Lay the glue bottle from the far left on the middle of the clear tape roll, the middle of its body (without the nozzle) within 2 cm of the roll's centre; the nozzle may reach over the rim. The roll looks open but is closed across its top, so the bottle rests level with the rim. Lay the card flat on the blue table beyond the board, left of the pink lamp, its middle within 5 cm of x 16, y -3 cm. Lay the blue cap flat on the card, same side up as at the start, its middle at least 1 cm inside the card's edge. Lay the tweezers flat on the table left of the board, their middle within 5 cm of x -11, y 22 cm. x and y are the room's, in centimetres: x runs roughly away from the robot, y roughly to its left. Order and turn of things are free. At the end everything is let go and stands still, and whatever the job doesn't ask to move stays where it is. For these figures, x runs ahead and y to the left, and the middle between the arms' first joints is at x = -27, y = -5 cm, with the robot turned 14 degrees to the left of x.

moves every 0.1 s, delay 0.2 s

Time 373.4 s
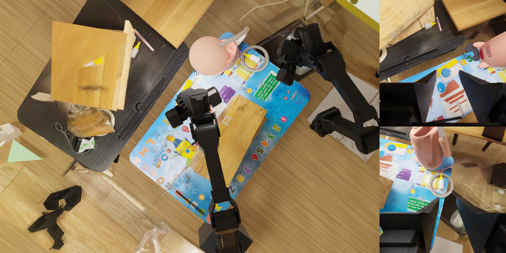C587 R575843323452585523539497592034 L496844287472582550588501548045

hold
hold
hold
hold
hold
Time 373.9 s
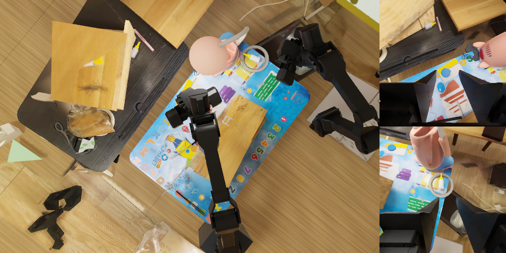C587 R575843323452585523539497592034 L496844287472582550588501548045

done
